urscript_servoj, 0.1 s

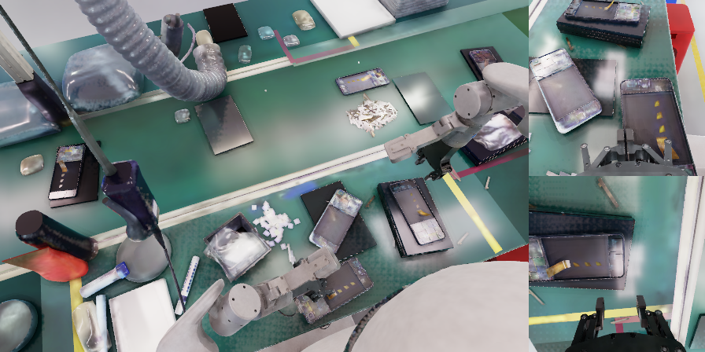R joints 133 76 -141 -105 11 27 79, 356 -394 118, 0 -4 -100, 100 -5 0, 38. L joints -10 39 51 -132 -18 47 -29, 216 -70 63, 9 -80 -59, -99 -14 3, 2. Camera 131 100 789, 44 -15 -89, -33 -94 0
servoj([2.3137, 1.3334, -2.4530, -1.8261, 0.1865, 0.4715, 1.3836]) # right
rq_move(116) # right
servoj([-0.1764, 0.6879, 0.8894, -2.3086, -0.3097, 0.8268, -0.5072]) # left
rq_move(247) # left

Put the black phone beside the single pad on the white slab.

rq_move(112) # right
servoj([-0.1634, 0.7638, 0.7029, -2.3335, -0.4774, 0.8131, -0.5879]) # left
rq_move(255) # left
